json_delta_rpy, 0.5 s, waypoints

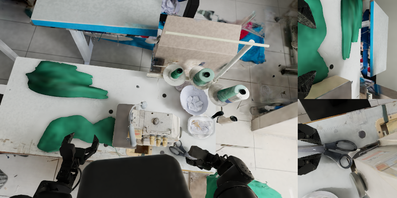R 136 -304 18, 16 31 -94, 88 -48 -1, 24. L 274 219 118, 81 -13 -58, -14 -99 2, 95. Camera 142 -8 1080, 29 -9 -95, -5 -100 8

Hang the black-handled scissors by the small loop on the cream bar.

{"right": {"position": {"x": -13.7, "y": -25.9, "z": 41.1}, "rotation": {"roll": 1.2, "pitch": -0.6, "yaw": 0.4}, "grip": 0.00}}
